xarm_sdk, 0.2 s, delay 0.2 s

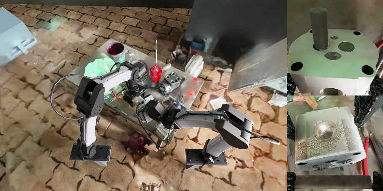R 235 21 77, 59 46 -66, 59 -81 -3, 85. L 285 72 79, -18 -19 -97, 72 -69 0, 85. Camera -172 25 876, 53 1 -85, 3 -100 1
right.set_servo_cartesian([234.6, 21.0, 77.1, -177.2, -48.4, 33.8])
right.set_gripper_position(766)
left.set_servo_cartesian([284.8, 71.9, 78.6, 180.0, 14.9, 46.2])
left.set_gripper_position(771)

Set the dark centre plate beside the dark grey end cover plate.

right.set_servo_cartesian([225.4, 8.4, 72.6, -181.4, -46.1, 36.3])
right.set_gripper_position(394)
left.set_servo_cartesian([286.3, 82.4, 62.7, 183.0, 12.9, 48.4])
left.set_gripper_position(397)
